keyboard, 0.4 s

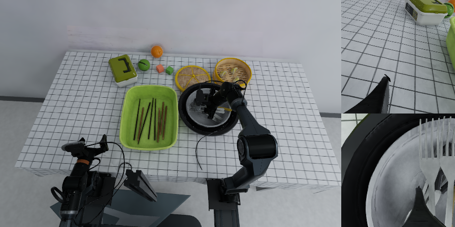R 176 788 454, -24 95 20, 14 -18 98, 38. L -339 790 292, -1 37 93, 98 -19 9, 100. Camera 908, 1 88 47, 100 -1 0

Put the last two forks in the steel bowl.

R> d3 f33 s1 k3 x38
